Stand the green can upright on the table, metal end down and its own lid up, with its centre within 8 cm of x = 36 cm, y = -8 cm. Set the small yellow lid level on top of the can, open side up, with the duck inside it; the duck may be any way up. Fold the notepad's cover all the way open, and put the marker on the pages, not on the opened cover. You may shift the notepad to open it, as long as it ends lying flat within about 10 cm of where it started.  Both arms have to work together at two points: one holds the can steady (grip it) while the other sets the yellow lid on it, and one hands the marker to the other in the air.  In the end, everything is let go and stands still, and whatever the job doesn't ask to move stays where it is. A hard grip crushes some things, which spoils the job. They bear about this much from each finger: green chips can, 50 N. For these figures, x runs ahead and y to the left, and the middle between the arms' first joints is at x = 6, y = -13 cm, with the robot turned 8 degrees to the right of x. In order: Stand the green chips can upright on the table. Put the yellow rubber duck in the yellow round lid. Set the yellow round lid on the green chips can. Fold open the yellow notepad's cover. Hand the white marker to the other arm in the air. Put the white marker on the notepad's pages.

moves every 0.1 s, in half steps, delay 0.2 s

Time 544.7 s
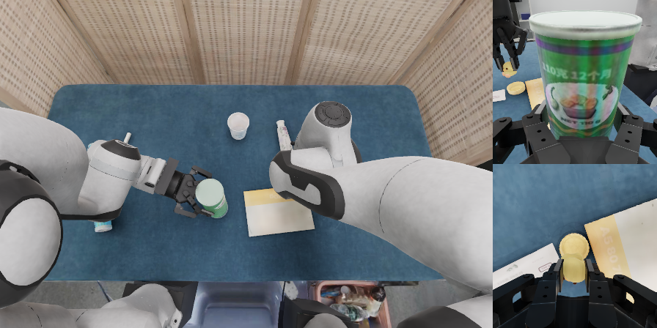C570 R540694319501600500471500404023e553554234 L481683293590533470469499405065e431555255

R498514500500550500490 L500506502
R499514502500552500490 L500506502
R499512502500550500490 L500508500
R499514502500550500490 L500508500
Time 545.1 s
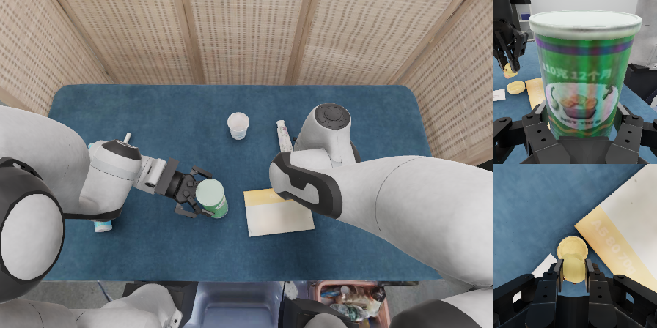C570 R541696319501600499438500422023e552554235 L481683293590533470469499405065e431555256

R500514500502552500490 L500508500
R500516500502550500490 L500506502
R500518500500548500490 L500506502
R498522500500538502490 L500506502
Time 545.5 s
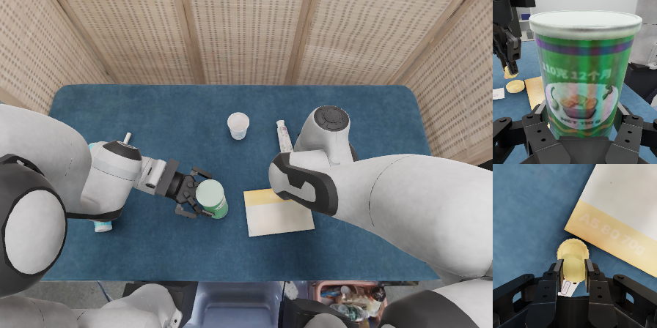C570 R541699319501600499413501451023e551555237 L481684293590533470469499405065e431556257

R499522504500530502490 L500508500
R499524502500520500490 L500508500
R499526502500510500490 L500508500
R497528503 L500506502
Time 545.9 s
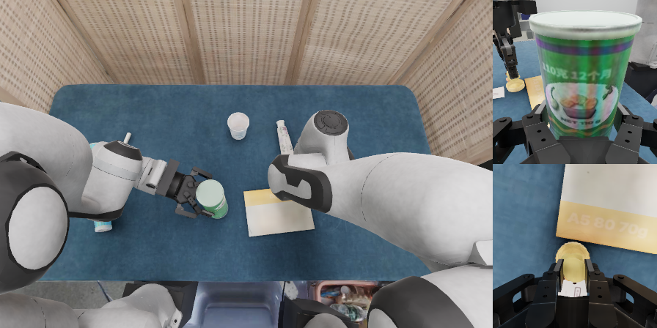C570 R541703319500600499404500473023e550557240 L481685293590533470469499405065e431556258

R499530502 L502504501
R499518502 L502504500
R497506503
hold
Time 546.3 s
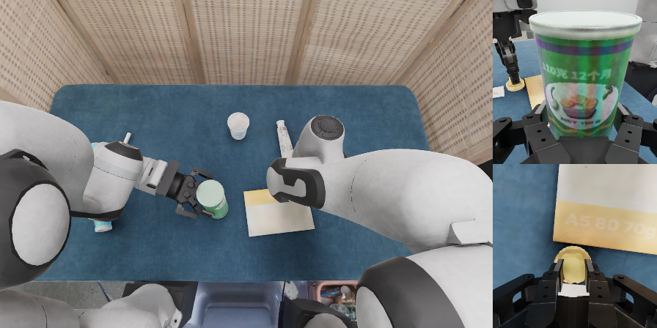C570 R541707319501600499403500475023e549559243 L481686293590533470469499405065e431556259

hold
hold
hold
L500504500
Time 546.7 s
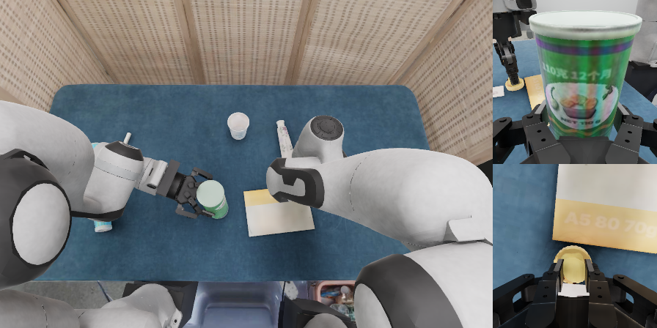C570 R541707319500600499403500475023e549559243 L481686293590533470469499405065e431556259

L500508500
L500510500
L500508502
L500508502
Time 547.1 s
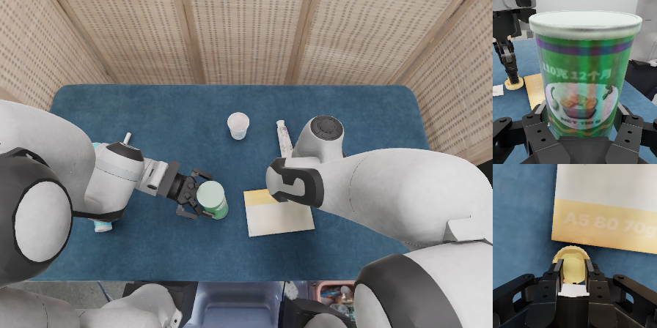C570 R541708319500600499403500475023e549559243 L481687292590533470469499405065e431557260

L499508502
L500500500
hold
hold
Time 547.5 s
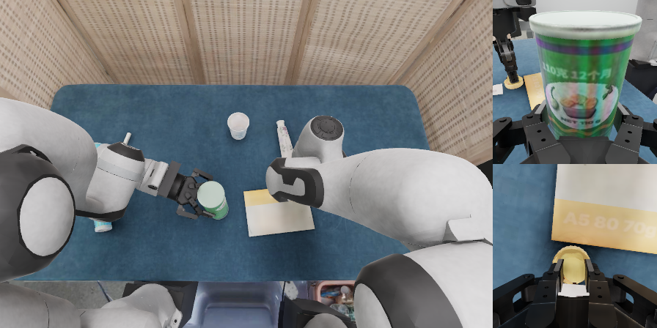C570 R541708319500600499403500475022e549559243 L482688292590532470469499405065e431557261

hold
R500500500500500500540
R500500500500500500540
R500500500500500500540
R500498500500500500535
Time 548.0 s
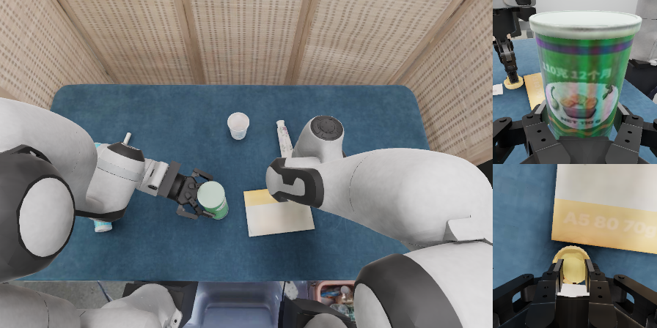C570 R541708319500600499403500475033e549559243 L481688292590533470469499405065e431557260

R500498500500500500526
R500498500500500500517
R502506500500500500507
R502516500
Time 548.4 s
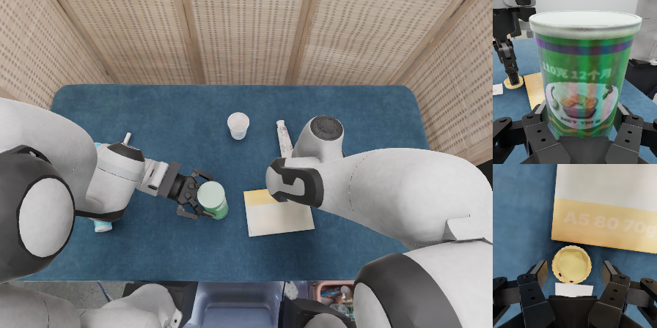C570 R541708319500600499403500475068e549559244 L481688292590533470469499405065e431557260

R502522501
R501520504
R499508504502500500460
R499502502500500500460
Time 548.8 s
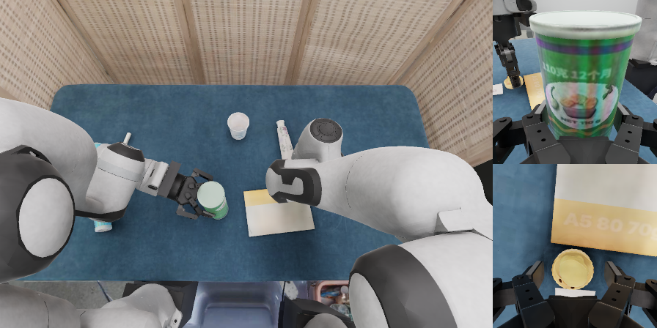C570 R541711319500600499403500475068e548561245 L481688292590533470469499405065e431557260

R500502498500500500460
R500502498500500500460
R500502500500500500460
R500502500500500500460
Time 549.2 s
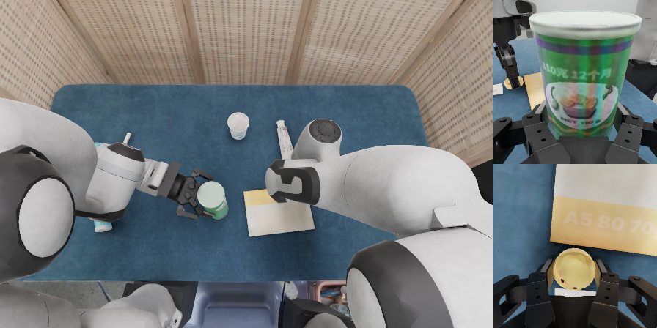C570 R541711319500600499403500475044e548561246 L481688292590533470469499405065e431557260

R500502500500500500460
hold
R500482500
R500462500
R497426497500498500490
R496404493500496498490
